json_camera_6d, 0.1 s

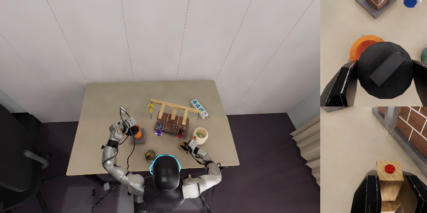R 159 274 1207, -78 -24 58, 56 -67 48, 22. L -167 152 1102, 53 16 83, 52 72 -47, 56. Camera 1189, 3 -56 -83
{"right": {"position": [0.159, 0.274, 1.207], "rotation": [-0.274, -0.696, -0.664, 0.564, -0.675, 0.475], "gripper": 0.022}, "left": {"position": [-0.167, 0.152, 1.102], "rotation": [0.672, -0.679, -0.296, 0.517, 0.716, -0.470], "gripper": 0.056}}

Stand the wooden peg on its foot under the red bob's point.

{"right": {"position": [0.157, 0.267, 1.204], "rotation": [-0.259, -0.684, -0.682, 0.567, -0.679, 0.466], "gripper": 0.000}, "left": {"position": [-0.168, 0.152, 1.102], "rotation": [0.671, -0.680, -0.295, 0.518, 0.715, -0.470], "gripper": 0.015}}
